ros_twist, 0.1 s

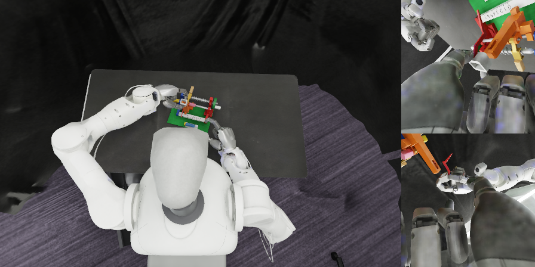R 355 -83 161, 50 84 -20, -81 37 -45, 44, tips -43 -72 199, -39 -125 198, -17 -77 100, 3 -78 93, 23 -84 83. L 475 13 178, -18 -55 -82, 97 -23 -7, 25, tips -44 78 197, -43 114 198, -20 75 101, 1 77 96, 18 80 85. Camera -9 -42 1240, 30 -2 -95, -2 -100 1

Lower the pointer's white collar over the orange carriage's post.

right_twist: {linear: {x: 0.000, y: 0.000, z: 0.000}, angular: {x: 0.00, y: 0.00, z: 0.00}}
right_gripper: {position: 0.046}
right_thumb: {thumb_x: 0.000, thumb_y: 0.000, thumb_z: 0.000}
right_index: {index_x: 0.000, index_y: 0.000, index_z: 0.000}
right_middle: {middle_x: 0.000, middle_y: 0.000, middle_z: 0.000}
right_ring: {ring_x: 0.000, ring_y: 0.000, ring_z: 0.000}
right_little: {little_x: 0.000, little_y: 0.000, little_z: 0.000}
left_twist: {linear: {x: 0.006, y: 0.006, z: -0.008}, angular: {x: 0.09, y: -0.18, z: -0.03}}
left_gripper: {position: 0.000}
left_thumb: {thumb_x: 0.000, thumb_y: 0.000, thumb_z: 0.000}
left_index: {index_x: 0.000, index_y: 0.000, index_z: 0.000}
left_middle: {middle_x: 0.000, middle_y: 0.000, middle_z: 0.000}
left_ring: {ring_x: 0.000, ring_y: 0.000, ring_z: 0.000}
left_little: {little_x: 0.000, little_y: 0.000, little_z: 0.000}
